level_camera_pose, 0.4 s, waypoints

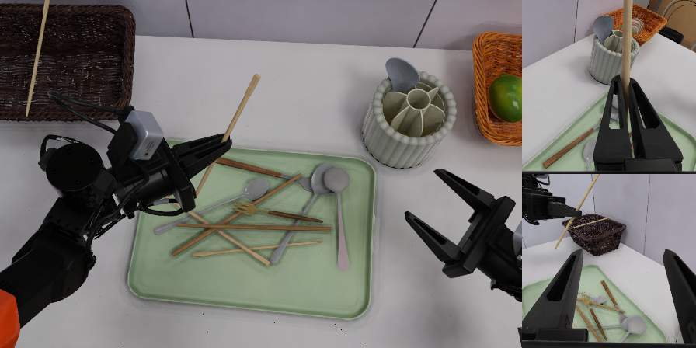R 195 654 202, -78 -15 61, 61 5 79, 64. L -47 676 278, 87 11 49, 50 -22 -84, 5. Camera 925, 0 94 33, 100 0 0
R549664300422485561561505579064 L488669320587511549550478416005

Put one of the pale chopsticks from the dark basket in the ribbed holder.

R531658297402486517516507598039 L510662301598487515515496401000
